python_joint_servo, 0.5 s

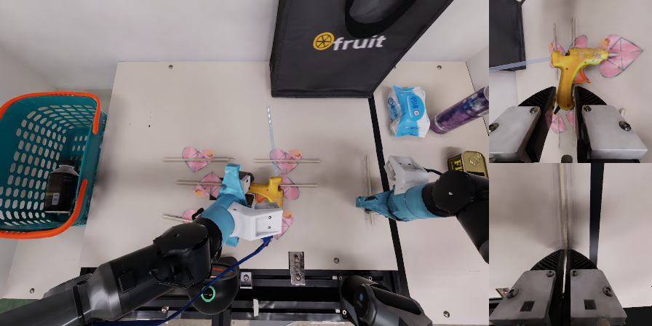R joints -17 78 -37 1 54 -12, 187 -338 27, 0 1 -100, -7 -100 -1, 4. L joints -67 91 -51 38 29 3, 226 -29 80, 49 -34 -81, -85 3 -53, 31. Camera 143 -25 585, 28 1 -96, 1 -100 -1
right.servo_j([-0.304, 1.355, -0.652, 0.011, 0.942, -0.207])
right.gripper.move(0.004)
left.servo_j([-1.167, 1.581, -0.892, 0.658, 0.512, 0.055])
left.gripper.move(0.031)

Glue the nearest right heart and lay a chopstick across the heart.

right.servo_j([-0.305, 1.336, -0.682, 0.005, 0.993, -0.211])
right.gripper.move(0.000)
left.gripper.move(0.000)
